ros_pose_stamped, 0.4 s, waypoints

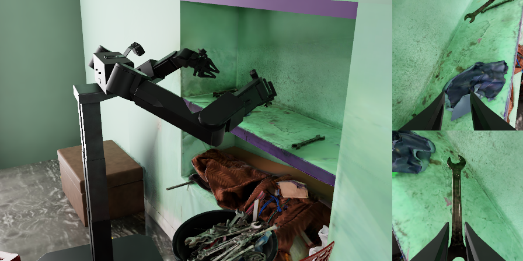R 574 -229 137, 60 60 -52, 79 -40 46, 20. L 500 120 180, 68 -59 -42, -72 -47 -50, 33. Camera -327 -1708 626, 35 87 -34, 93 -37 0
right_pose: {position: {x: 0.5741, y: -0.2286, z: 0.1371}, orientation: {x: -0.682, y: -0.545, z: -0.485, w: 0.054}}
right_gripper: {position: 0.0204}
left_pose: {position: {x: 0.5002, y: 0.1198, z: 0.1799}, orientation: {x: 0.671, y: -0.512, z: 0.535, w: 0.034}}
left_gripper: {position: 0.0333}

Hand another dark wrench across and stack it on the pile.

right_pose: {position: {x: 0.5847, y: -0.2923, z: 0.1235}, orientation: {x: -0.772, y: -0.421, z: -0.473, w: 0.056}}
right_gripper: {position: 0.0000}
left_pose: {position: {x: 0.4648, y: 0.1502, z: 0.1736}, orientation: {x: 0.736, y: -0.392, z: 0.551, w: 0.030}}
left_gripper: {position: 0.0340}
